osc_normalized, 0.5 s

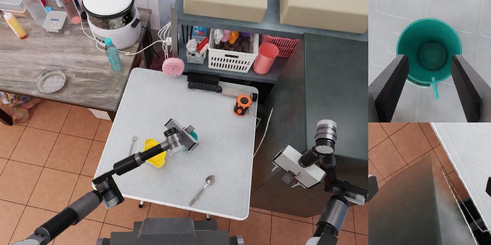R 293 -428 326, -4 5 -100, 69 73 1, 82. L 538 -70 160, 33 -26 -91, -73 -68 -7, 30. Camera 43 -24 1313, 44 -2 -90, -1 -100 2

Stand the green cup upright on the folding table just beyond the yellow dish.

[0.000, 0.000, 0.000, 0.000, 0.000, 0.000, -0.99, -0.129, -0.093, -0.129, 0.012, -0.002, -0.130, 0.27]
